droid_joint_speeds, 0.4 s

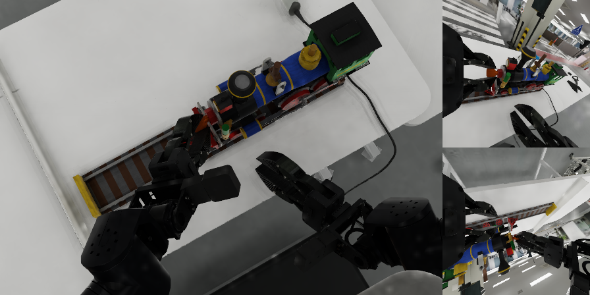R joints -5 -46 74 -99 15 27 -41, 335 -135 66, 89 29 -36, 44 -28 85, 29. L joints -39 34 -81 -99 -7 29 -7, 452 -60 121, 52 -59 -62, -77 0 -64, 26. Camera 216 34 1101, 18 -11 -98, -52 -86 0

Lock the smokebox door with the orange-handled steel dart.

[0.00, 0.00, 0.00, 0.00, 0.00, 0.00, 0.00, 0.69, 0.18, -0.05, -0.18, 0.18, -0.47, -0.08, 0.67, 1.00]
